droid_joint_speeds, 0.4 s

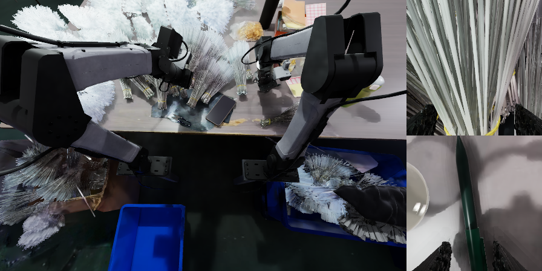R joints 6 113 72 -38 24 80, 395 -277 16, 20 -39 -90, -96 -26 -11, 35. L joints -22 87 56 -25 -3 -2, 355 112 97, 52 -17 -84, -33 -94 -2, 63. Camera -87 0 553, 38 3 -92, 4 -100 -2

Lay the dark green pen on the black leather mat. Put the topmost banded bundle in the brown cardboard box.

[0.00, 0.01, 0.01, -0.01, 0.02, 0.01, 1.00, 0.00, 0.00, 0.00, 0.01, 0.00, 0.00, 0.75]
